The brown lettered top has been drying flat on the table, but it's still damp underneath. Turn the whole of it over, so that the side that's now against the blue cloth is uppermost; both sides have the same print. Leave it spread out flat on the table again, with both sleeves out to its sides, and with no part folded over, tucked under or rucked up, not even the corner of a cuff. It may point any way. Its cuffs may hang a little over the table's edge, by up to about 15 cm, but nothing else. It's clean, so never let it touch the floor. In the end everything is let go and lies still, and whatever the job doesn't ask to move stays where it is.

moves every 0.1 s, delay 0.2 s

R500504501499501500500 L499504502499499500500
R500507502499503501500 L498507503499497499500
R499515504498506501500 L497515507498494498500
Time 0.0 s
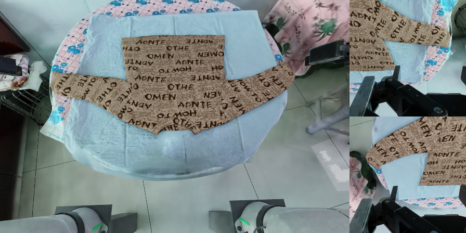C564 R586581322497586550400498498088e578543171 L402583317497587549400498497088e424542167

R499522506497509502500 L495521511497491498500
R499531509495513503500 L493530517496487497500
R499538512494516503500 L492537521495484496500
R498547514493519504493 L490547526494480495492
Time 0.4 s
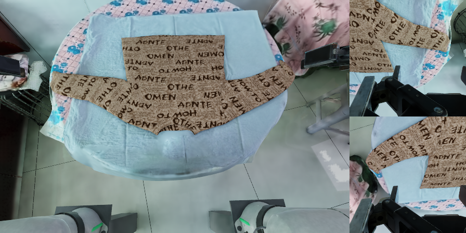C564 R585585323498588548400497502088e577542172 L401587318496588547400500492088e425539170

R497554517492521505493 L489554529493478494492
R496563518490524506489 L488562533491475493489
R496568520489526507500 L486567535490473492500
R496571521488528507493 L486570538490471491493
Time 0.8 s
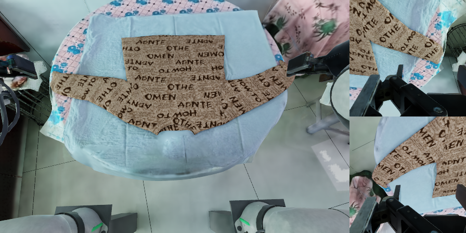C564 R585596325502590543402495517081e574537177 L398598323492591541403503475080e427531179

R495573522488528508500 L485570541490471491500
R495574523488529508493 L485568544490471491493
R494574523488528508500 L485568545489471491500
R494573524488528508493 L485568546490471491493
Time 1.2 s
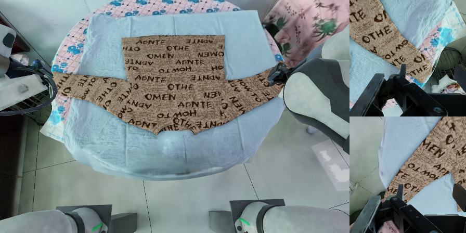C564 R584620329507595530411492545074e569524197 L394622332489595528417507445073e427519206

R493572526488528508500 L484569546490471491500
R493568527489527508494 L484566544490472492494
R493565526489526508500 L484563542491474493500
R494558525491523507495 L485555539492477494495
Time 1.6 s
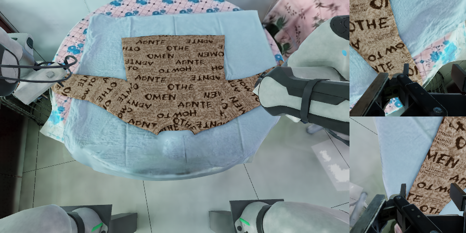C564 R583642333507598516427494568067e569516222 L390642342492599514438506422065e420516236

R496552523492521506500 L487549535493480495500
R497543520493517504500 L488539529494484496500
R498536517495514503500 L489532524495486498500
R499525514496510501500 L490521517496489499500
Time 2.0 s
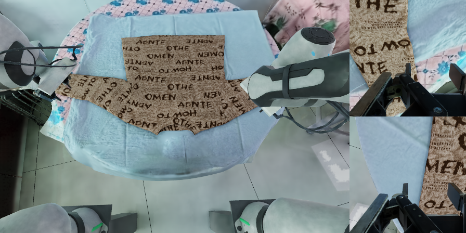C564 R581657337502600506443496582062e574516245 L387658350497600505457504410060e411521257

R499518511498508500500 L492514513497492499500
R501509509499505500500 L495506508497495500500
R501504507500503499500 L497500505498498501500
R502500505 L498497503
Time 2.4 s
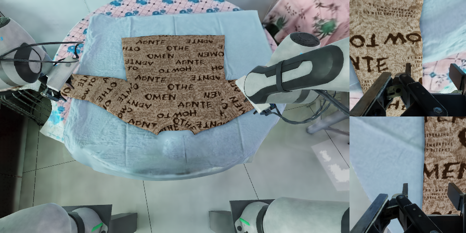C564 R580668340499600500454500589062e578519258 L384668356501600501469501405060e405527268

R502499504 L498496501
R502499504 L499496501
R502499504 L499496500
R502499503 L499497501
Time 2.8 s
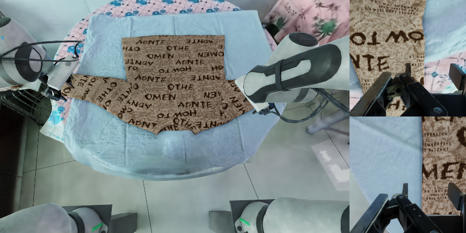C564 R580668341499600499455500589062e578520260 L384669357501600501470501405060e405528269

R501500502 L499497500
hold
hold
hold
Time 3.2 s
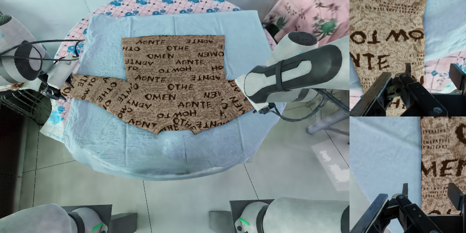C564 R580668342500600500456500590062e578520260 L384668357500600500470500404060e405528269

hold
hold
hold
hold
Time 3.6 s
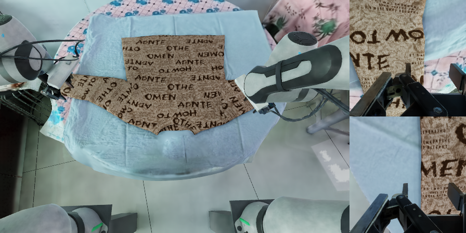C564 R580668342500600500456500590062e579520260 L383668357500600500470500405060e405528269

hold
R501505500 L502505501
R501511499 L503511503500502500500
R501518498500501500500 L505519505500503500500
R501522497 L506525506500504499500
R502523497 L505529508501504499500
R503518497 L503526510501503499500
R503514498 L501524510501503499500
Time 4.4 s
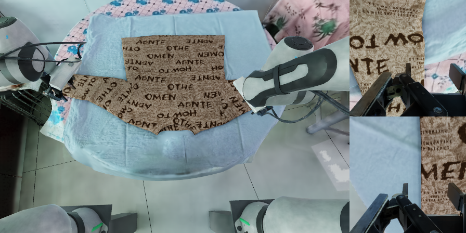C564 R580672342500600500456500590062e580521264 L385671357499600499468499405060e405529270

R503511499 L499520510
R503509500 L499518509
R502509500500501500500 L499517509
R502507500 L499515508
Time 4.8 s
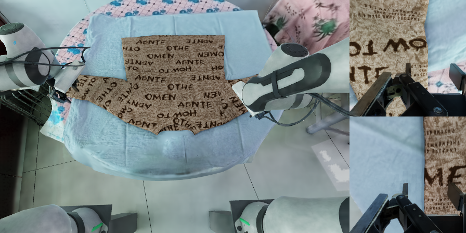C564 R580677341499600500456500590062e581523268 L386675357500600498467498406060e404531273

R502508500 L499515508
R501509499 L499516508
R501508499 L498514507
R501507498 L498512507
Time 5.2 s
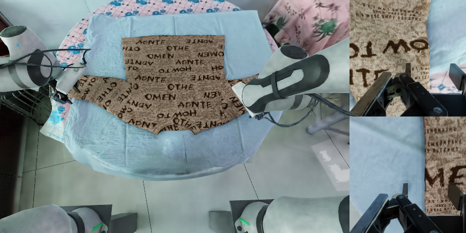C564 R580679341499600500457499590062e582524269 L386678357500600498467498406060e404532275

R500506498499500499460 L498510507502502500460
R500506498499500499460 L498510507502502500460
R501506497499500499460 L499510507502502500460
R503509491498501500460 L498512501500501500460
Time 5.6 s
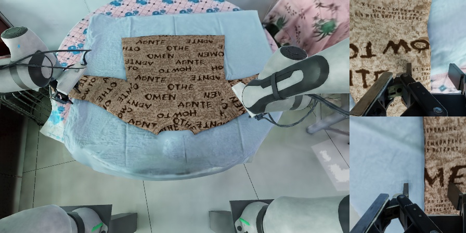C564 R580679342499600501457498590052e582524270 L386679358500600499467499406050e404533276

R504511488497501500472 L498513497499501499474
R502512488497500500482 L500513497499501499484
R500512489497500500491 L501513498499501499491
R500511489497500500491 L501512498499501499491
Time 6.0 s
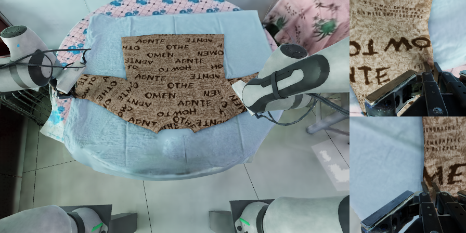C564 R580678344500600503457498590010e582524269 L385678360499600501467500406010e404533276

R500511489497500500491 L501511498499501499491
R500511489497500500491 L501510498
R500511489497500500491 L501510498
R500511489497500500491 L501510498
R500511489497500500491 L501510498
R500511489497500500491 L501510498
R500511489497500500491 L501510498
R500511489497500500491 L501510498
R500511489497500500491 L501510498
R500511489497500500491 L501510498
R500511489497500500491 L501510498
R501511489497500500491 L501510498
R501511489497500500491 L501510498
R501507490497501501491 L501508498
R501503490496501502491 L500505498
R503492491495501504491 L499498499499500497491
R504482492494501507491 L498491499498499496491
R505466497493503510491 L496482501497497493491
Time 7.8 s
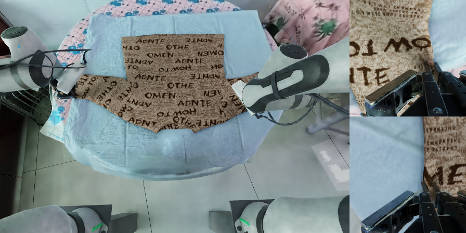C564 R580678344500600502457498590010e582524269 L385679360499600500467500406010e404533276

R506452502493505512491 L495473503497496491491
R506443508494507513491 L495468505498495489491
R506439513496508513491 L495465506499495489491
R506442514497508512491 L495465506499495489491
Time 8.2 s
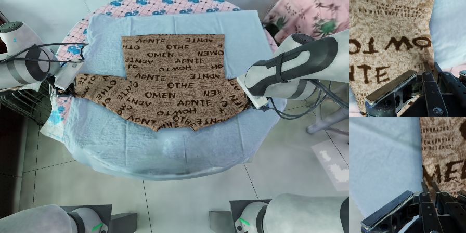C564 R580674344492600496459500591010e583523267 L385677360503600497469498405009e403533276

R505437518497511514491 L494460506499493488491
R504432522496513516491 L494456506499492487491
R504424523497515516491 L494448501499490487491
R504419522498516515491 L495442496499488487491
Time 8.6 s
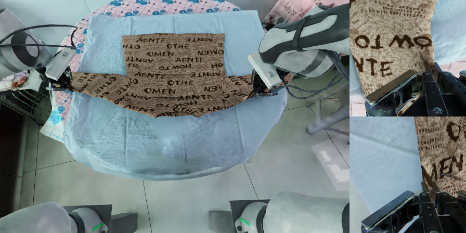C564 R580656350479597492467501595010e582521261 L385668363514599495474498403009e402532274

R503415514499517512491 L495434486500487489491
R502413506500518509491 L496429479501486491491
R499413495501516507491 L496425470501486493491
R498414486502515506491 L496424463501487495491
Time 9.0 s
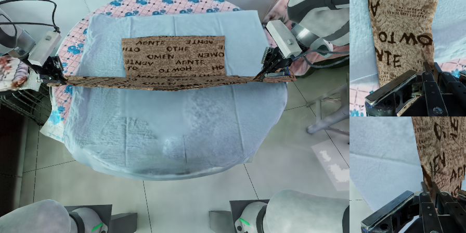C564 R581638357467594492479501598010e582520259 L385656363524597493482498402009e401530270

R497418474502511505491 L496426453502490496491
R496422465503508504491 L496430447502492497491
R496426456503506504491 L496433441503494499491
R496429450503504503491 L497436438503496499491
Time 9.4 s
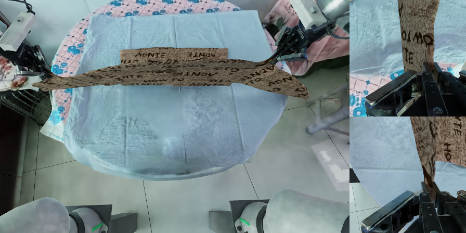C564 R581617356462592495494503600010e578517248 L384636356531595495492498400009e405523259

R496432445504504503491 L497437437503497500491
R496434443504503503491 L497438437504498500491
R495435442505503503491 L496439437504499500491
R495437441505502503491 L495441437504499500491
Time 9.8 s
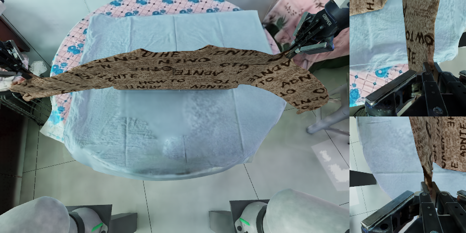C564 R580595342462592496499504600010e570515232 L383615339533594495497496400009e414517240

R494439440505502503491 L495444435504499501491
R494442439505501503491 L495447433504500501491
R493446438505500503491 L495451431503500502491
R494448436504500503491 L495453429503500502491
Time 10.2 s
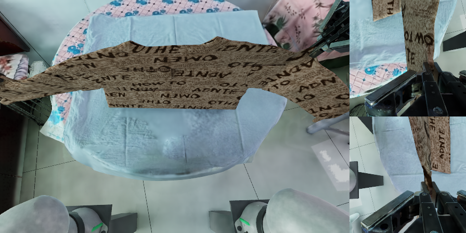C564 R580577326461592497501504600010e563518217 L383598322535594497499497400009e423515225

R494449435504499502491 L496455429503500503491
R495449435504499501491 L496456430503499503491
R496452439504498501491 L497460434504499503491
R496455443504498500491 L498463439504499503491
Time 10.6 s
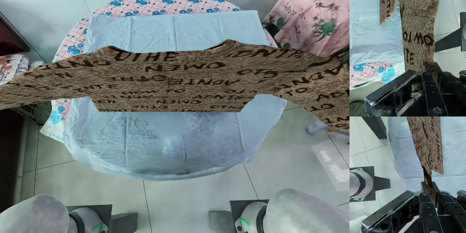C564 R578565311460592498503504600010e558521206 L381585305535594497501497400009e430517213

R496469461504498501491 L498477457503499503491
R496482478504498501491 L498489474502499503491
R497501502503498501491 L498507499
R497515518502498501491 L498521517501500502491
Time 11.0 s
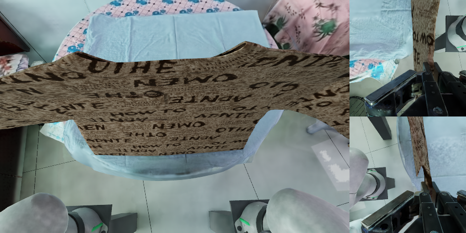C564 R578553295460592499504503600010e555526197 L380573288535594500504498400009e437521203

R497520525502498502491 L498527524
R497525533502498502491 L498530534
R497525537503498503491 L498531540
R496525540504499503491 L497531544
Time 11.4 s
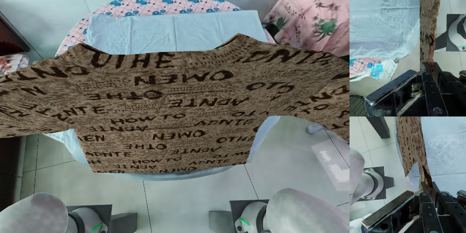C564 R577556298462592500505503600010e554526198 L380577288534594500504499400009e438521203

R495516532504498504491 L496523535
R494516532504499504491 L495523536502498501491
R494516535505499504491 L495523537502497501491
R494519540505499504491 L495527542502497502491
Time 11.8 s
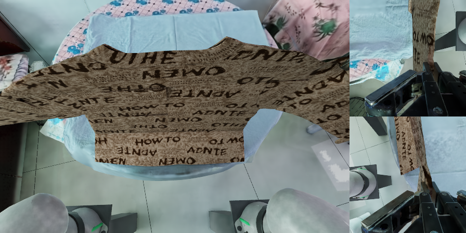C564 R578566307463593499506504600010e556523203 L381585298534594499503498400009e435519208

R494514532505499504491 L495522534502498502491
R494515534504499505491 L495523535502498501491
R493515536504499505491 L494524537502498501491
R493518541504500505491 L494526542502497501491
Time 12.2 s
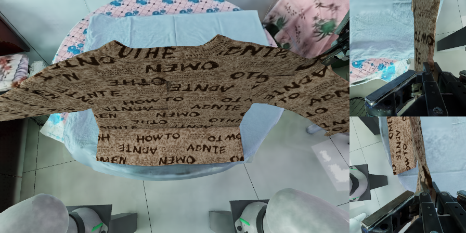C564 R577573316464593499506503600010e558521208 L380592307534594499504498400009e431517213

R493513533504499504491 L494520535502498501491
R493514535504499504491 L494521536502498501491
R493514537504500505491 L493521539502498501491
R492516542505500504491 L493522544503497501491
